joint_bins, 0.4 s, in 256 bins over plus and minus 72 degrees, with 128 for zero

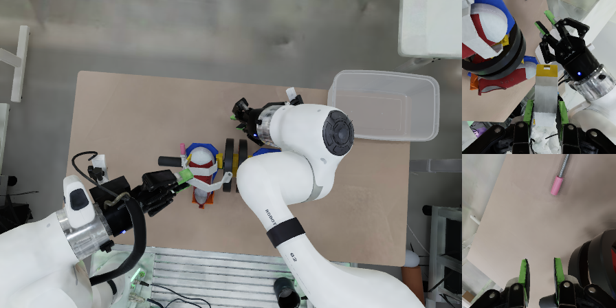R joints 64 15 -36 -108 38 138 57, 575 0 163, 19 44 -88, -70 -56 -44, 29. L joints -30 -40 -3 -149 -58 153 -42, 410 105 324, 45 -72 -52, 58 -20 79, 26. Camera 448 11 819, 5 0 -100, 8 -100 0

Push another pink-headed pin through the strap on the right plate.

122 144 127 143 128 113 145 89 143 123 106 125 142 132 93 1
